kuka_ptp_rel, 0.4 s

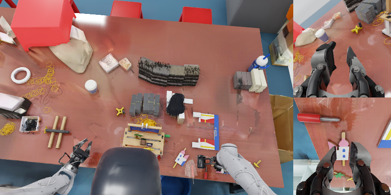R joints -21 -14 -6 -92 -65 -49 31, 321 -441 56, 0 0 -100, 100 -2 0, 25. L joints 79 -21 -23 -103 53 40 36, 363 277 171, 93 -35 -10, -35 -80 -48, 19. Camera 58 -50 1396, 44 2 -90, 8 -100 1

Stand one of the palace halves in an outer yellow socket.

R: PTP_REL {A1 -0.56, A2 -1.04, A3 -0.45, A4 1.16, A5 -0.98, A6 0.66, A7 -1.09}
R: GRIP(28.1)
L: GRIP(19.9)
